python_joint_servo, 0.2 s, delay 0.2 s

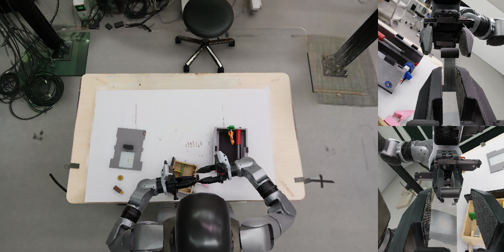R joints -24 -42 34 1 51 20 67, 181 -10 170, -17 98 -9, 84 10 -53, 37. L joints 1 36 -22 -7 -47 11 -60, 171 13 159, 16 -99 5, -83 -11 55, 10. Camera 65 38 1115, 31 -1 -95, -1 -100 1
right.servo_j([-0.418, -0.736, 0.590, 0.024, 0.890, 0.351, 1.175])
right.gripper.move(0.037)
left.servo_j([0.016, 0.633, -0.381, -0.125, -0.822, 0.189, -1.048])
left.gripper.move(0.010)

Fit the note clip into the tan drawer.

right.servo_j([-0.421, -0.715, 0.599, 0.011, 0.890, 0.361, 1.145])
right.gripper.move(0.038)
left.gripper.move(0.000)
